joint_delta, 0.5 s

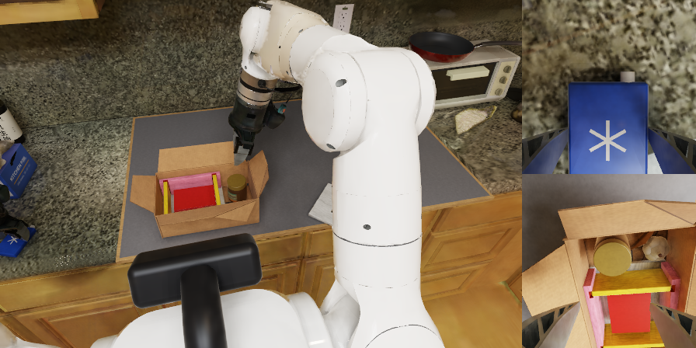R joints 58 -88 -83 -69 -78 -7 -76, 487 -86 224, 4 26 -97, -100 10 -2, 58. L joints -31 -48 83 -52 -94 37 -51, 500 496 17, 16 -6 -99, -33 -94 0, 60. Camera -118 -31 735, 71 -14 -69, -19 -98 0

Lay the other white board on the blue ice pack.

R560540459422496491523482 L428489521475527521464459
